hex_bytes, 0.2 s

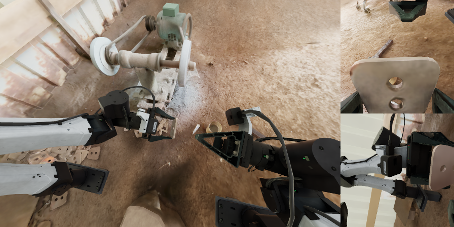R 59 276 52, -95 1 31, 9 97 22, 98. L -32 359 106, 95 28 -13, -19 21 -96, 68. Camera 601, -8 91 41, 100 9 0

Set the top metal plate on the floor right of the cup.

80080080080080080000094D8038307AC93F8607C7
